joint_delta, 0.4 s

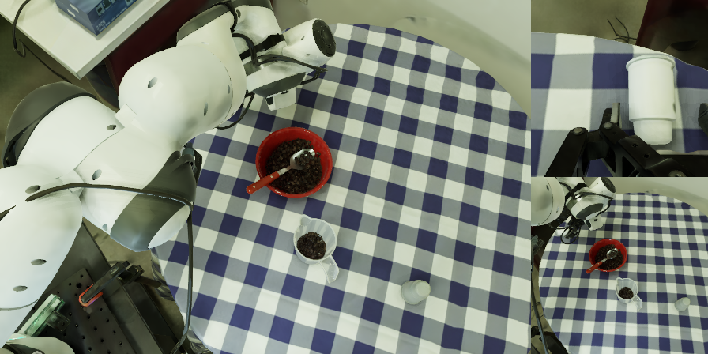R joints 10 67 10 -69 29 116 52, 606 325 17, -39 50 -77, 79 61 0, 74. Camera 346 -188 928, 21 29 -93, 80 -60 0

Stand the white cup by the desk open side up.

R633367409311422687603501
